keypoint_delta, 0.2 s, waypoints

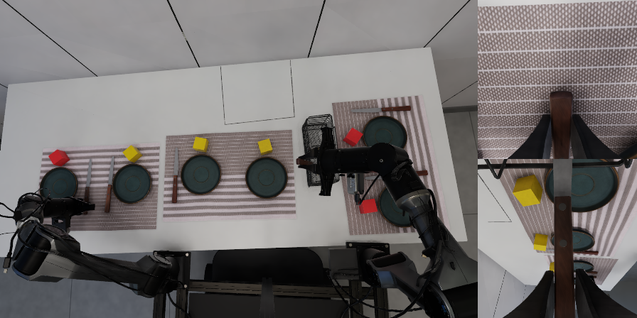R 99 753 135, -63 77 12, -6 11 -99, 15. L -633 961 30, 3 100 7, -100 3 2, 15. Camera 979, -9 98 19, 100 9 0

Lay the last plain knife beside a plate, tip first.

R495465486495495501496496512 L498507501501499503491500504
